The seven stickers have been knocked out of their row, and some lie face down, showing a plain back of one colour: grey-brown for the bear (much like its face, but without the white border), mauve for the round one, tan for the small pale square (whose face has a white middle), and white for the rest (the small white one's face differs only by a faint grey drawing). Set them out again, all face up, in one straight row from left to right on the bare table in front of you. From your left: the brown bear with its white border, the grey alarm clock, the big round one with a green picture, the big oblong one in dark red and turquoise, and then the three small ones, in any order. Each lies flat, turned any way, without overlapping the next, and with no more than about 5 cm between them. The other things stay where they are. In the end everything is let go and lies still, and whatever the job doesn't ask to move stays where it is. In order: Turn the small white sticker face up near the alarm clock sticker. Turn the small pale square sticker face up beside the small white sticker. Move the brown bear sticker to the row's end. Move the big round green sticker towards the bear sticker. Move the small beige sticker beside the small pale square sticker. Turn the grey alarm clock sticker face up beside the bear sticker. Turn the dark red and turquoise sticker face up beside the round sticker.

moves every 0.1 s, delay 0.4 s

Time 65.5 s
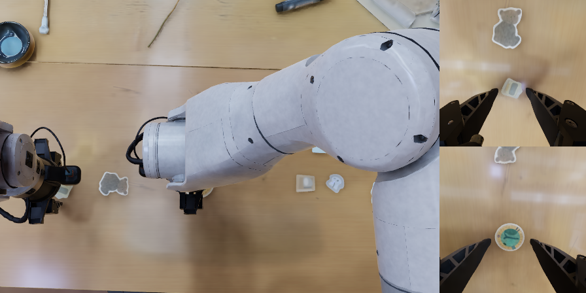C577 R494710280500600499500501600074e539583278 L425714277501600497504497400053e428571268

hold
hold
L500501501501501500476
L500501501501501500476
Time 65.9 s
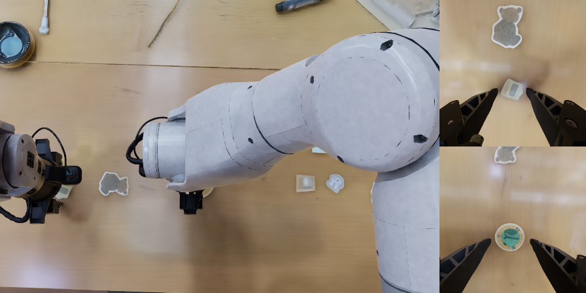C577 R494710280500600499500501600074e539583278 L425715277501600497504497400053e428572268

L500501499500500500486
L500501500500500500491
L500501500500500500491
L500501499500500500491
L500501499
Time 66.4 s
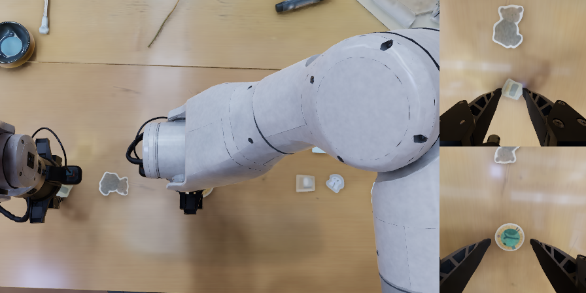C577 R494710280500600499500501600074e540582277 L425715277500600498504498400039e428571268

L500501500
L500501500
L500501499
R507488500 L508488500
R513477499 L516475500
R521477500501498500500 L527474503
R526482499501497500500 L532481502
R530485499500498500500 L534485502
R531488500500497500500 L534488502
R532491499501496499500 L535490502
